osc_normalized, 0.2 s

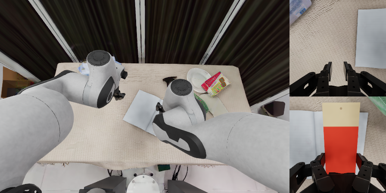R 429 -68 85, -1 0 -100, -36 -93 0, 63. L 492 210 145, 3 5 -100, -37 -93 -5, 25. Camera 199 33 862, 39 3 -92, 7 -100 0

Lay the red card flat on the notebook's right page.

[0.000, 0.000, 0.000, 0.000, 0.000, 0.000, 0.47, -0.006, -0.066, -0.058, 0.000, 0.000, 0.000, 0.40]
